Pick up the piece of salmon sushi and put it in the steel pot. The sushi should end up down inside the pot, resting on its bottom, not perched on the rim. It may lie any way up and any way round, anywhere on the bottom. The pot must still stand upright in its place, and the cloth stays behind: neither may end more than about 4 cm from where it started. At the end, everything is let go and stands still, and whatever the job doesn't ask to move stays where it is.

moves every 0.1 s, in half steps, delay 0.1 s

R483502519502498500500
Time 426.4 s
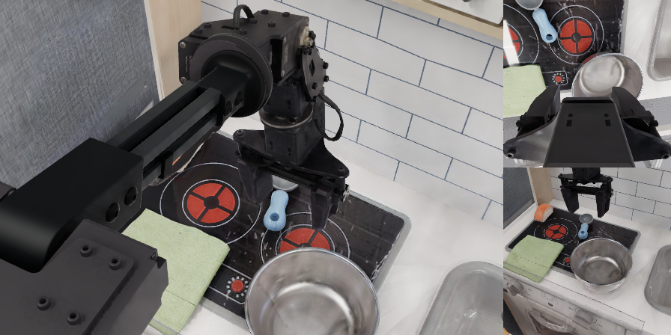C552 R507622333509598484415516551056

R470502538504496500500
R449510563508492504500
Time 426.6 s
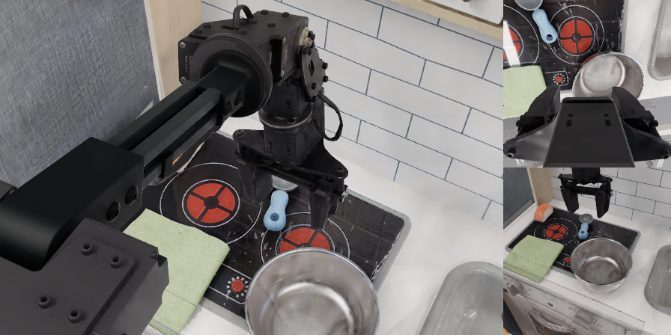C552 R505622335509598485416516552056

R434516582512488505500
R427522590516484505500
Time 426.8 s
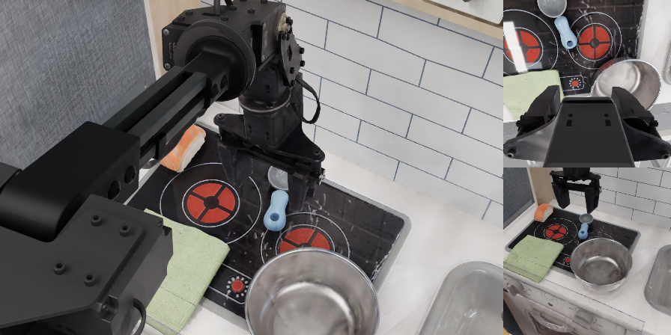C552 R499624343507599488414511550056

R425526590518484505500
R425530588518484507500
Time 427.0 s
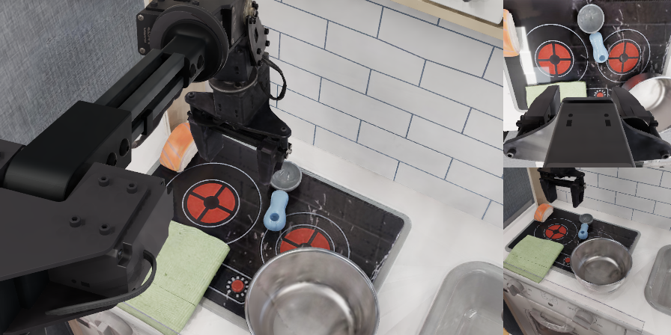C552 R494626350505600494413508548056

R427536586518484507500
R438540572514488505500
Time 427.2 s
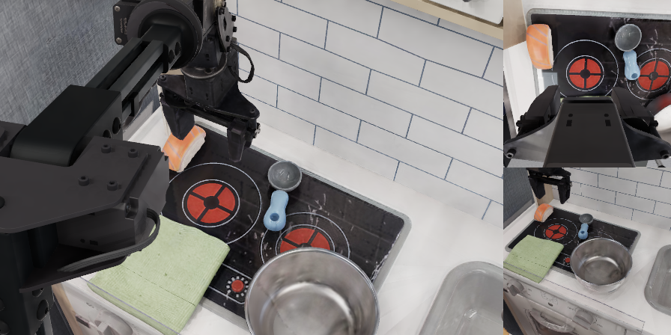C552 R485631361502600502410501544056

R449542557508490504500
R470536536506494500500
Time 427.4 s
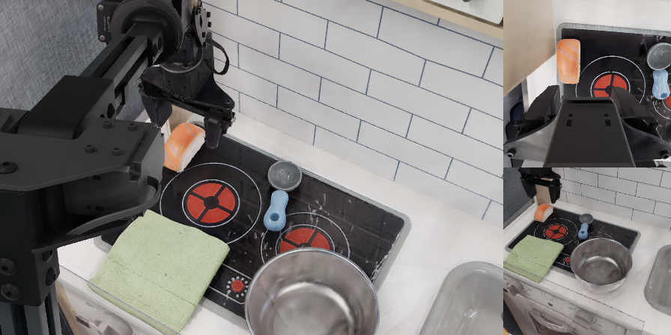C552 R480635367500600505409498541056

R485528519
R494512508
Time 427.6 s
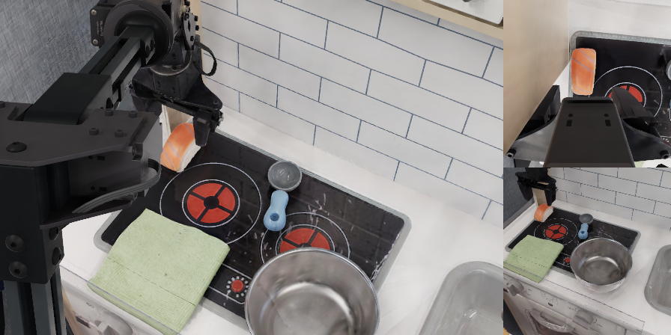C552 R478638369500600507409497541056

R498502504
R500498504
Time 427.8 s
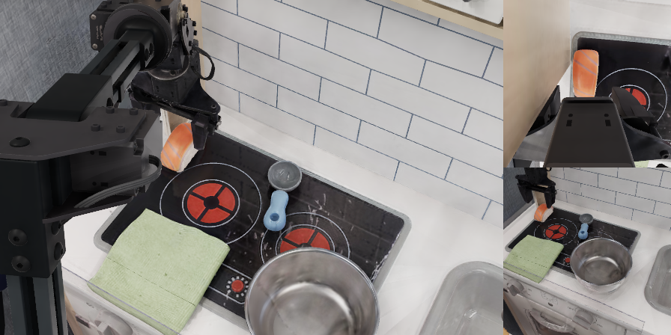C552 R478639368500600506409497541056

R500496506
R500496504
R498496504
R498498502
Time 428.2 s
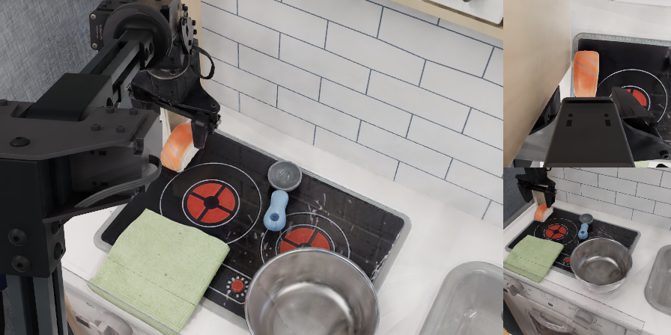C552 R478639369500600507409497541056

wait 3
R500516500
R500530500
R500534502
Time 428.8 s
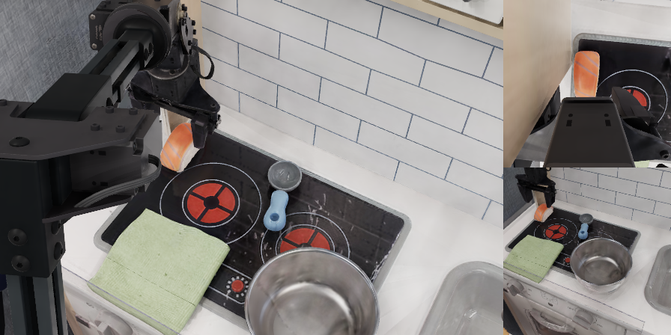C552 R478639369500600507409497541056

R498536498
R496534498
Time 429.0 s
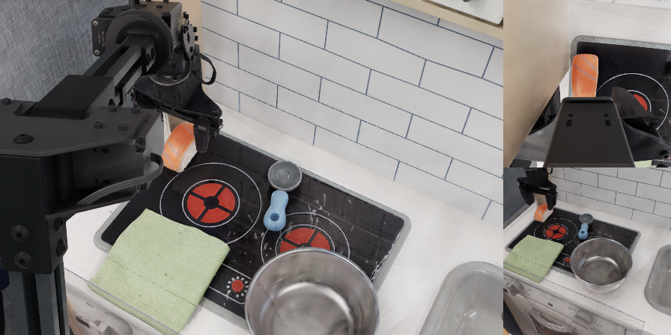C552 R479643369501600508408498540056

R496528498
R494526498
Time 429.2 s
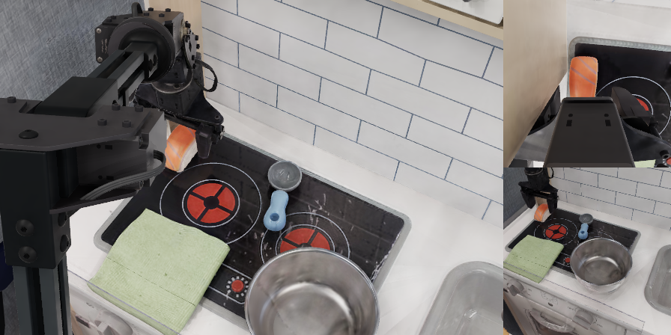C552 R479645369501600507408498540056

R496524498
R496524498
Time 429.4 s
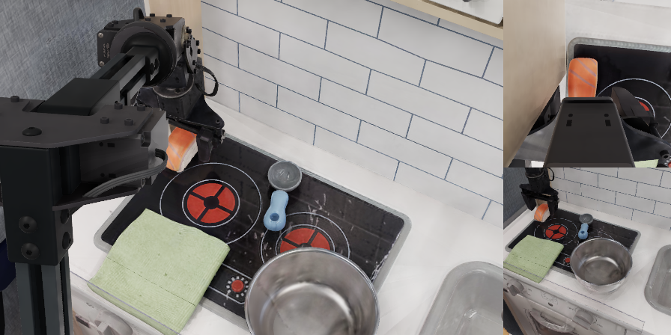C552 R479646369501600508408498540056

R494522498
R494516496
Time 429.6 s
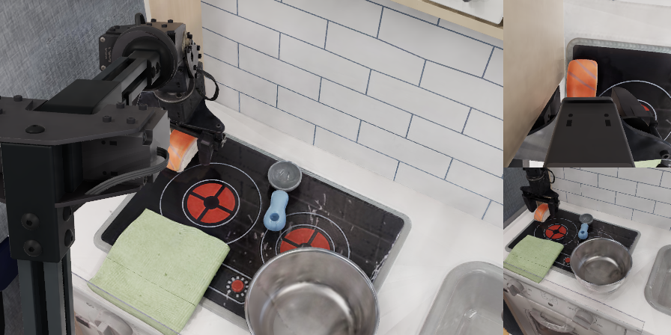C552 R479647369501600508409498540056

R494510496
R494508498
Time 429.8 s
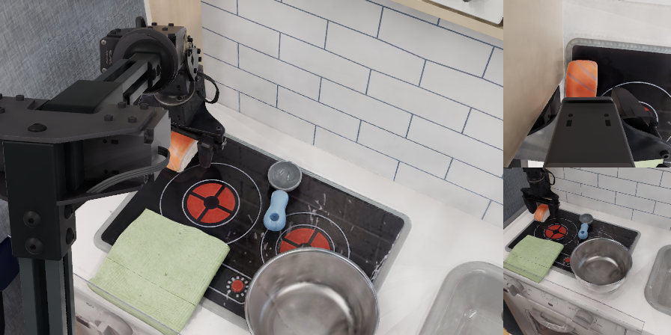C552 R479648369501600507409498540056

R494508498
R494508498
R494508498
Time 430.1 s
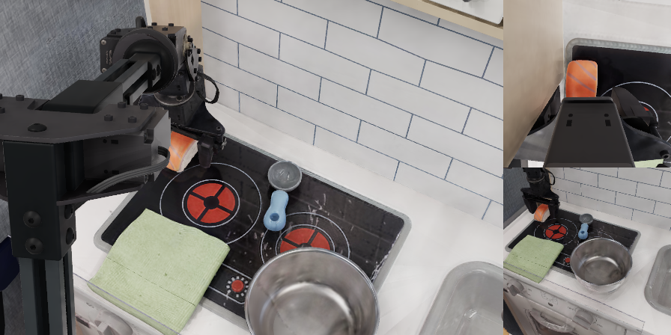C552 R479648369501600508409498540056

R494506498
R496504498
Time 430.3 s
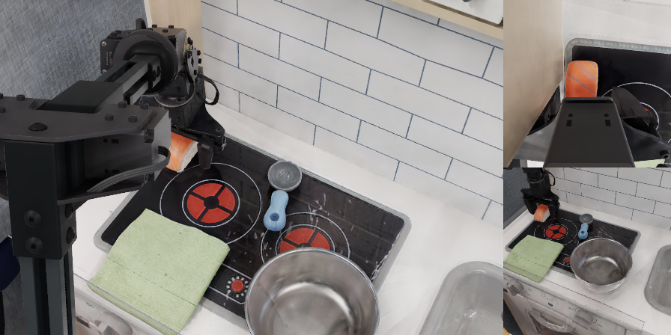C552 R479649369501600508408498540056

R496500500
hold
R498500500500500502460
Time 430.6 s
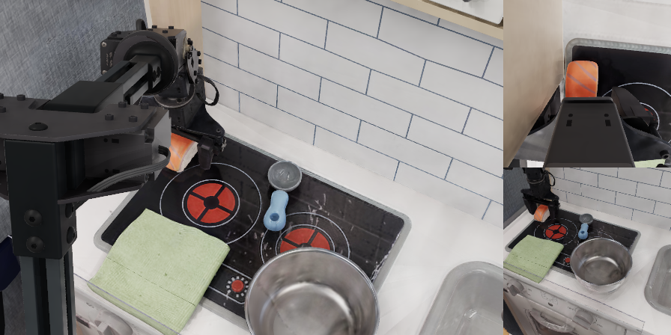C552 R479649369501600508408498540056

R498500500500500502460
R498500500500500500470
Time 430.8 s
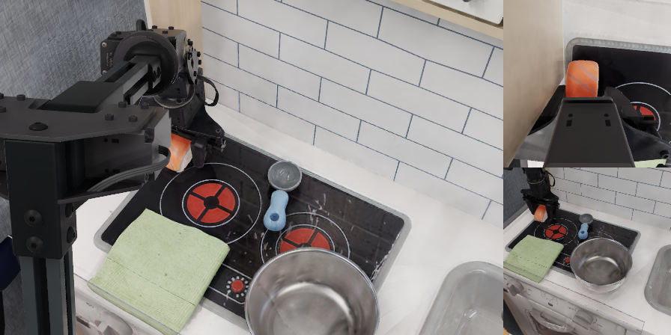C552 R479649369501600507409497541023

R500500500500500500489
R500500500500498500491
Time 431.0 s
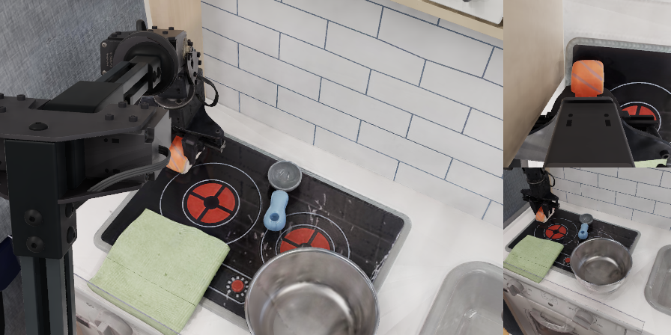C552 R479649369501600507409497541022

R500498500500498500491
R500500500500500500491
R510476491
R523454481
R539438452
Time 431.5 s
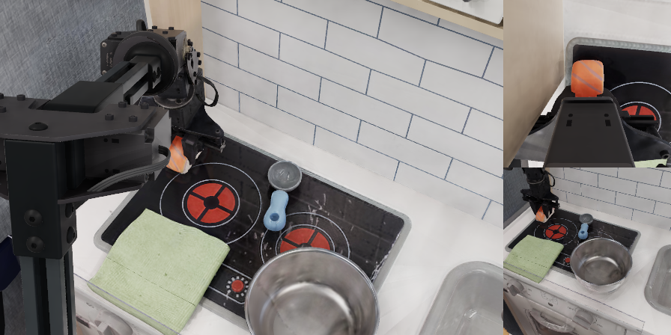C552 R479648369500600508408497540022

R556424429
R571438408
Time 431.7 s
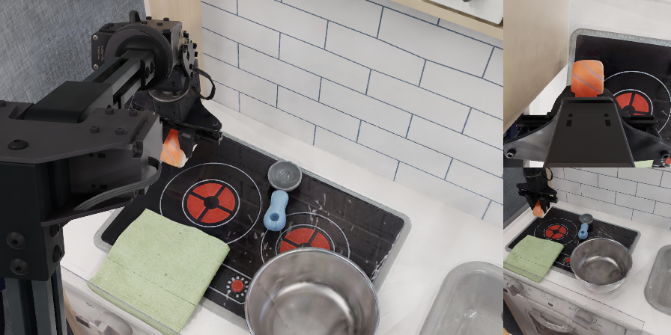C552 R479642365500600510407496536022

R589454399498508498490
R590466393498508496490
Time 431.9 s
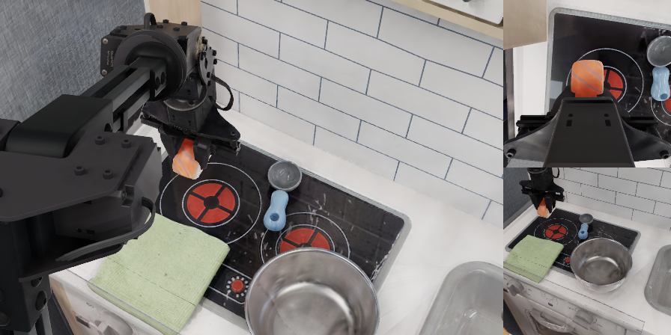C552 R485637356500600509407497536022

R586474391498508498490
R584484387498508498490
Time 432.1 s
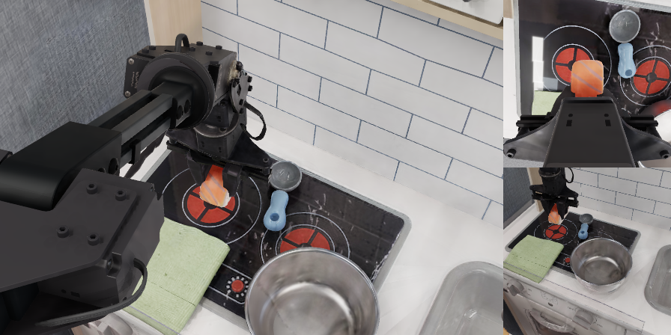C552 R492634346501600508407498536022

R584490385500510498490
R574496394500510498490
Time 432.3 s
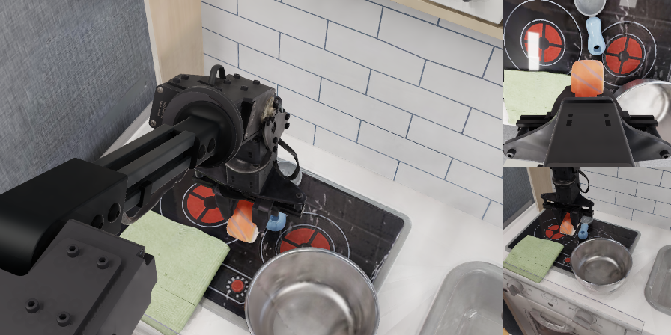C552 R501633333501600507406499535022

R567500406500510498490
R550506427498510500490
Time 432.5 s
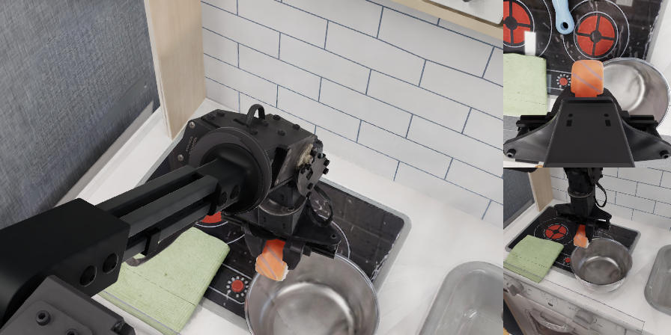C552 R507634324502600507406499535022

R539506446498510500490
R522502467500506500490
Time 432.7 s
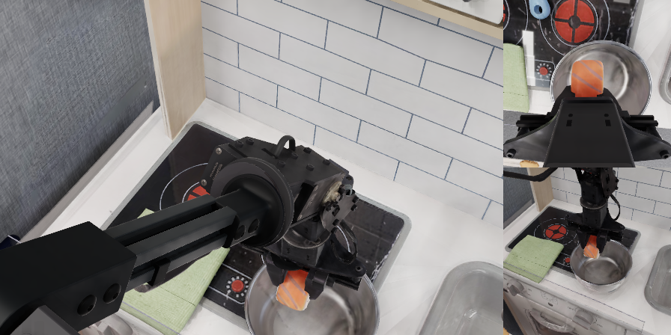C552 R510635320502600507407499537022

R513498479500506500490
R507496486
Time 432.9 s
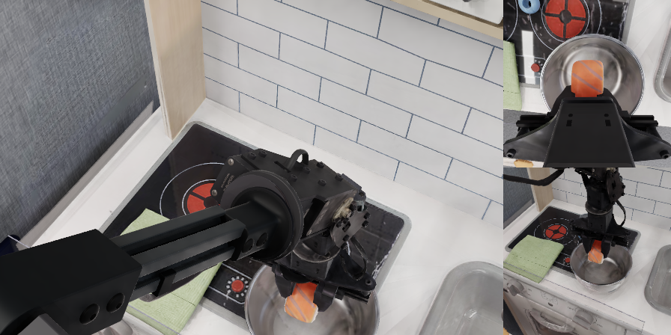C552 R511635319502600507407499538022

R507498488
R507498488
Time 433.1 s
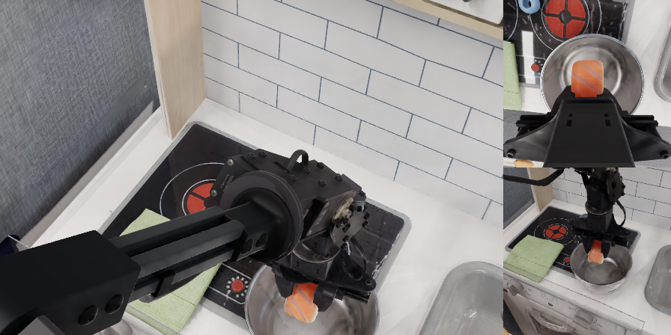C552 R511635319502600507407499538022

R507498486
R505498490
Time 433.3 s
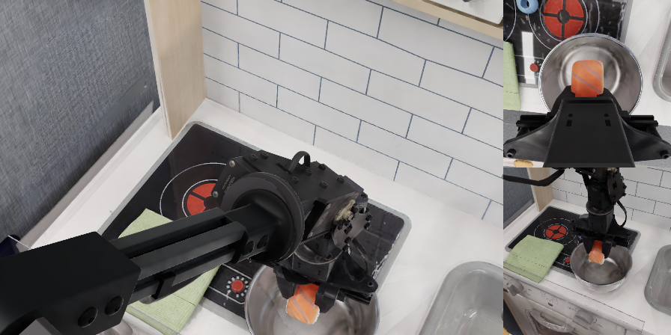C552 R511635319502600507408499539022

R504498494
hold
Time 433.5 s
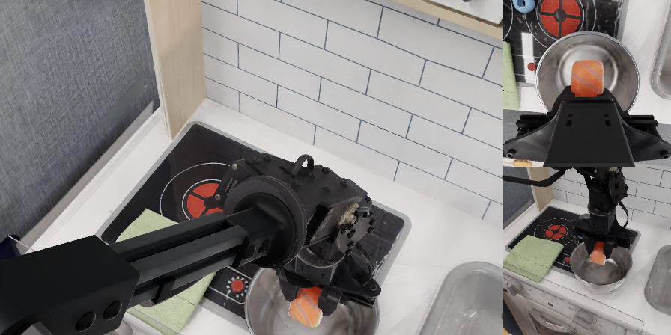C552 R512635318502600507408499540022

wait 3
R498522500
R498538500
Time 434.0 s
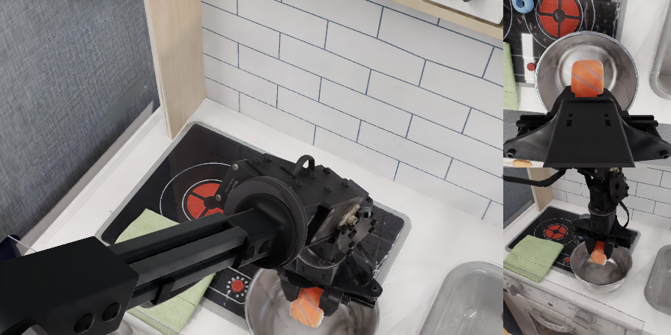C552 R512635318503600508408500540022

R496540498
R496530498
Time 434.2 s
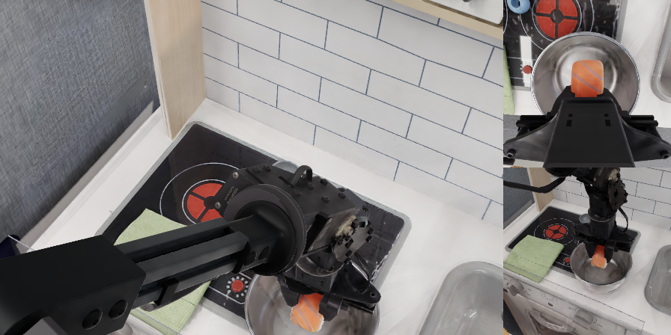C552 R512638318504600508408500540022

R496526500
R498524502
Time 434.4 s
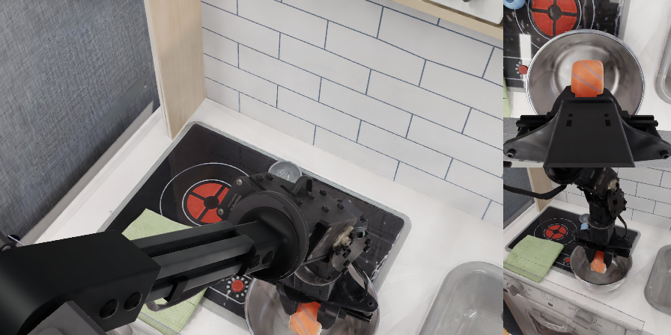C552 R512641318504600508408501540022

R498524498
R496522498
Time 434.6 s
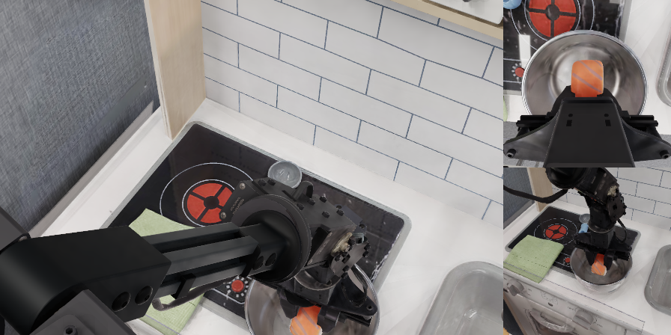C552 R512643318504600508408500539022

R496520500
R498518500
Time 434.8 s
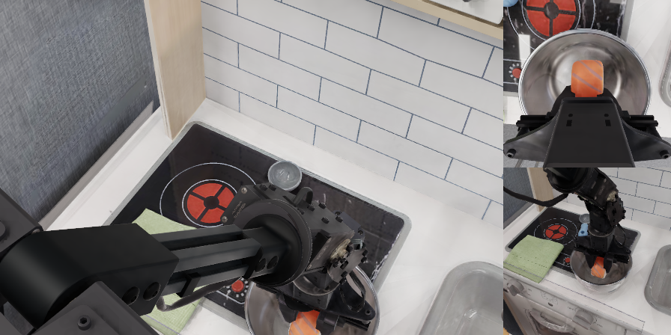C552 R512644317504600508408500539022

R498518498
R496516498
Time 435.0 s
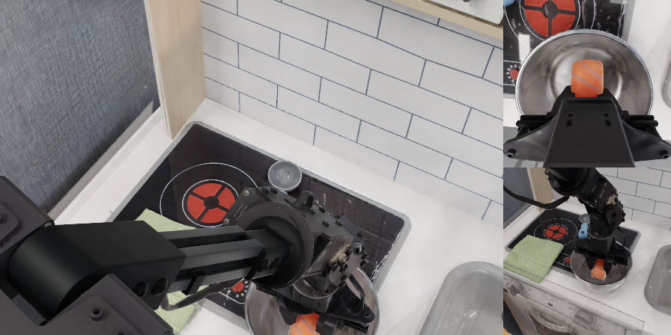C552 R512645317504600508408500539022

R498510500
R498506500
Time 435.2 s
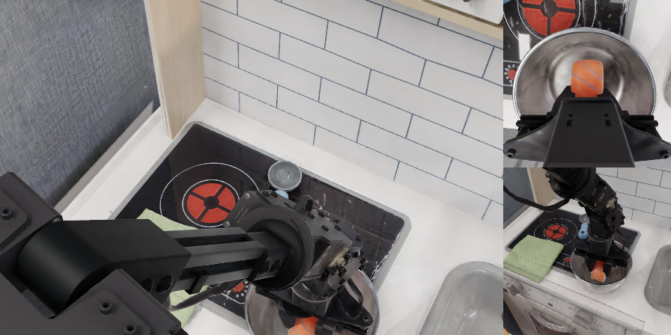C552 R512646317504600508408500539022

R500504502
R500504502
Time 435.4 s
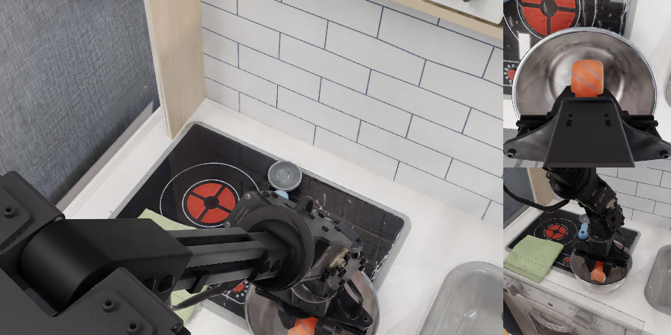C552 R512647317503600508408500539022

R500504502
hold
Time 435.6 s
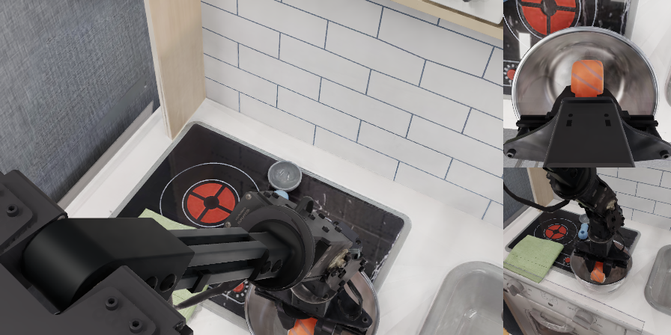C552 R511647317503600507408500539022

hold
hold
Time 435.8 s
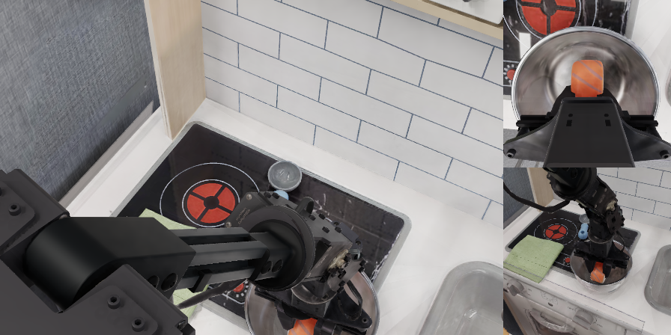C552 R511647317503600507408500539022

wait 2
R500498500500500500529
R500498500500500500529
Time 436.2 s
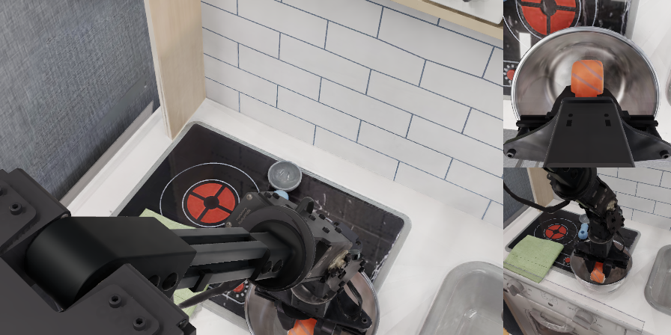C552 R511647317503600507408500539026

R500496500500500500518
R498494500
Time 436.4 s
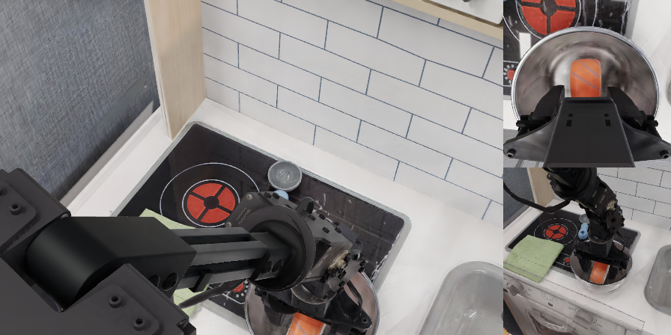C552 R511647317503600507408500539048

R500484500
R502472500
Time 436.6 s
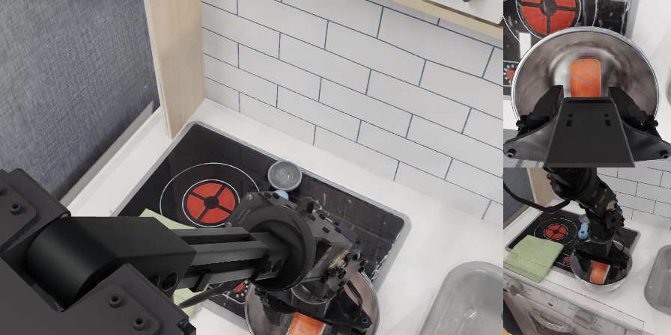C552 R511647317503600507408500539049

R504452500
R504436498
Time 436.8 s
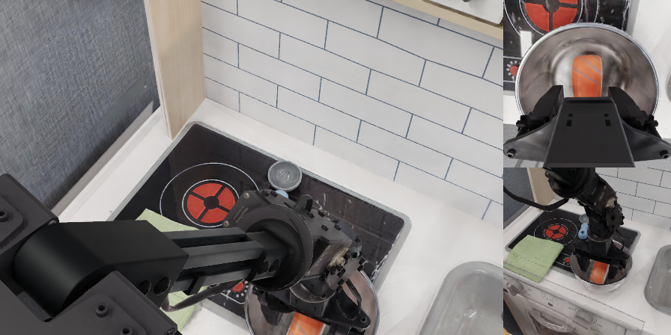C552 R510645316501600506408499539049

R508426504
R506424504
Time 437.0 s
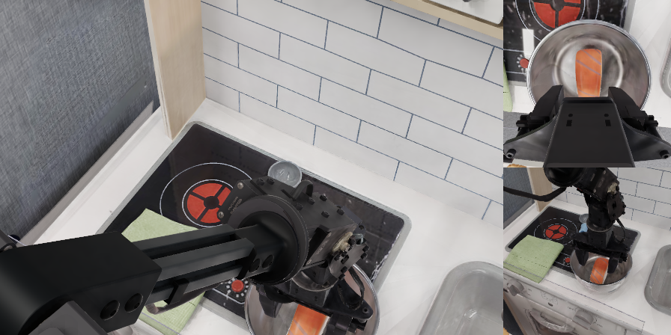C552 R510639316500600506408498539049

R506442502
R506458502
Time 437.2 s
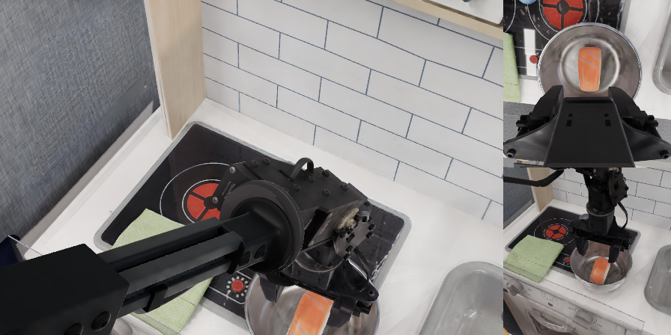C552 R511631317501600507408498538049

R504478500
R506488500
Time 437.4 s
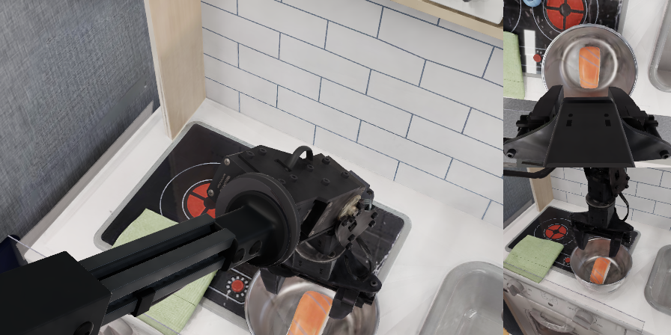C552 R511630317501600507408498538049

R504494498
R504494500
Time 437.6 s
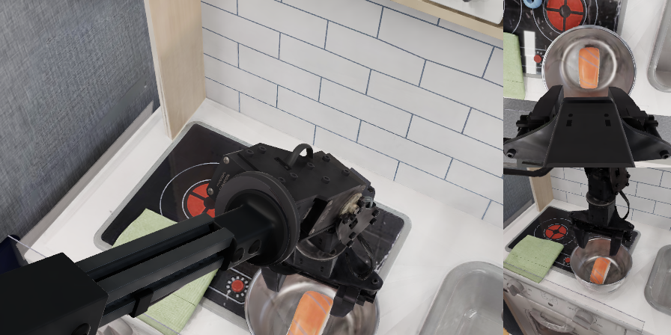C552 R511629317501600508408498538049

R504492500
R504494500
R502496500
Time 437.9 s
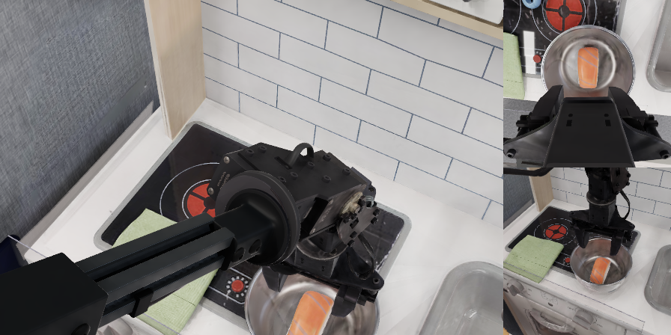C552 R511629317502600507408499538049

R502496500
hold
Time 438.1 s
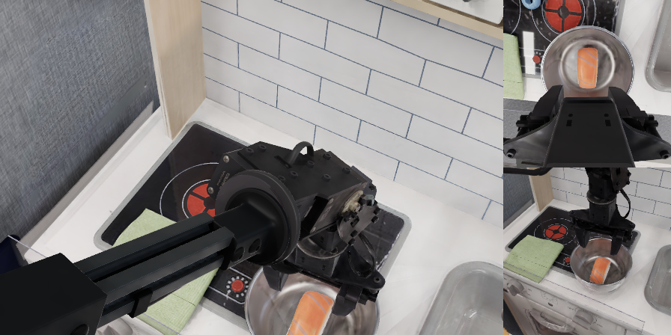C552 R511629317502600508408499539049

hold
hold
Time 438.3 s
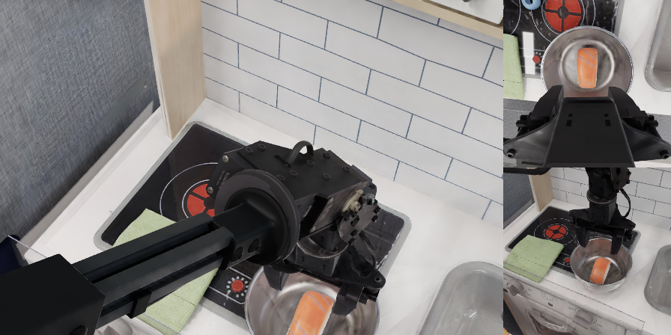C552 R511629317502600508408499539049

hold
hold
